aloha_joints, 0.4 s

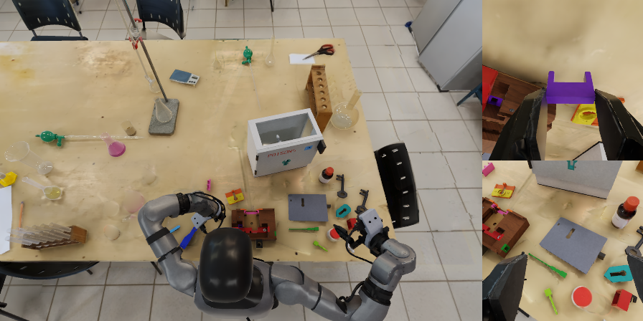R joints 41 -68 -83 -6 40 49 86, 168 -342 251, 68 42 -61, 51 -86 -2, 80. L joints -113 54 -115 -18 68 -43 -10, 244 66 47, 14 -22 -97, 85 52 0, 36. Camera -12 -25 1024, 44 1 -90, 0 -100 -1
[-1.964, 0.945, -2.000, -0.317, 1.192, -0.745, -0.172, 0.45, 0.715, -1.191, -1.451, -0.108, 0.700, 0.860, 1.493, 1.00]

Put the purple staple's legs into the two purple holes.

[-2.173, 0.779, -1.861, -0.464, 1.178, -0.864, -0.033, 0.30, 0.715, -1.191, -1.451, -0.108, 0.700, 0.860, 1.493, 1.00]
